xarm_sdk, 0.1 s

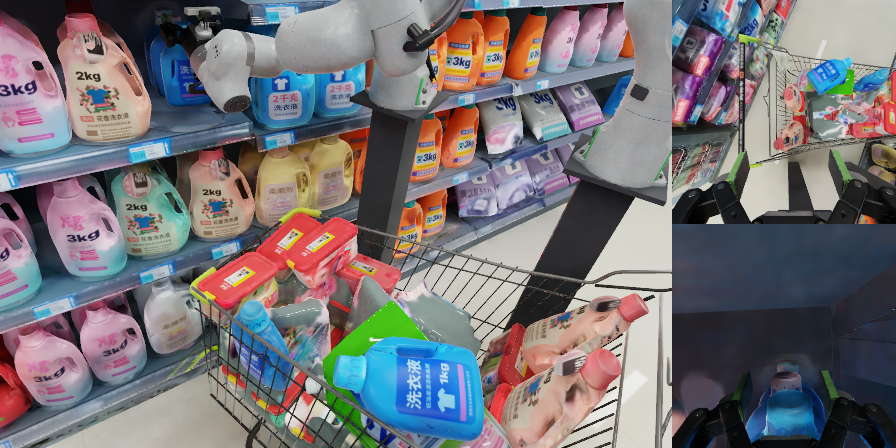R 256 -818 1162, -31 -88 37, -94 33 0, 75. L 349 342 1405, 48 0 -88, 2 -100 2, 88. Camera 1058 193 1454, -68 -40 -61, -56 83 8
right.set_servo_cartesian([255.9, -818.4, 1162.2, 0.7, -68.5, 69.9])
right.set_gripper_position(729)
left.set_servo_cartesian([349.5, 342.2, 1404.7, 178.9, -28.6, 2.0])
left.set_gripper_position(849)

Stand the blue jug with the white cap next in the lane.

right.set_servo_cartesian([258.4, -820.1, 1143.3, 0.4, -70.9, 70.7])
right.set_gripper_position(850)
left.set_gripper_position(850)
